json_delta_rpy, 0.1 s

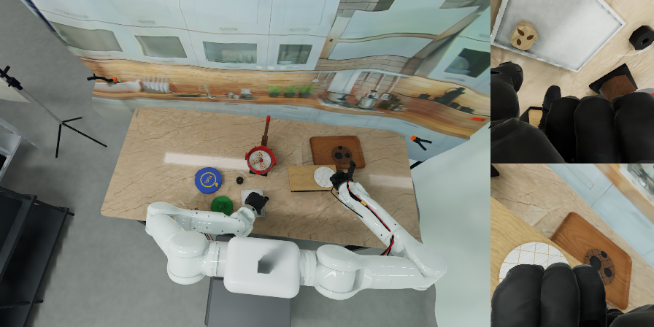R 483 -362 204, 99 12 -2, 2 0 100, 89, tips -67 -87 183, -54 -211 202, -24 -119 108, -11 -113 98, 0 -120 88. L 288 -5 83, 0 -13 -99, 99 -17 2, 32, tips -45 131 201, -35 166 195, -32 128 106, -16 126 95, -5 130 83. Camera -38 54 1332, 40 2 -92, 9 -100 1

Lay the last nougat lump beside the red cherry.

{"right": {"grip": 0.96}, "left": {"position": {"x": -0.5, "y": 0.0, "z": -3.7}, "rotation": {"roll": -0.1, "pitch": -0.2, "yaw": 1.2}, "grip": 0.39}}
